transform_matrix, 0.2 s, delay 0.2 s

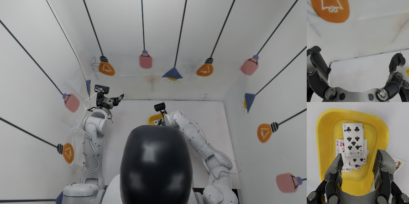R 476 -73 91, 29 20 -94, 41 -91 -7, 64. L 557 236 335, 94 -16 -29, -17 -99 -1, 120. Camera 26 -8 1228, 47 1 -88, 3 -100 1
right matrix: 0.866 0.408 0.290 0.476 0.362 -0.911 0.200 -0.073 0.346 -0.068 -0.936 0.091; gripper: 0.064
left matrix: 0.287 -0.170 0.943 0.557 -0.058 -0.985 -0.160 0.236 0.956 -0.009 -0.292 0.335; gripper: 0.120

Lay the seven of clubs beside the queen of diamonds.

right matrix: 0.853 0.452 0.262 0.486 0.394 -0.886 0.245 -0.042 0.343 -0.105 -0.934 0.091; gripper: 0.063
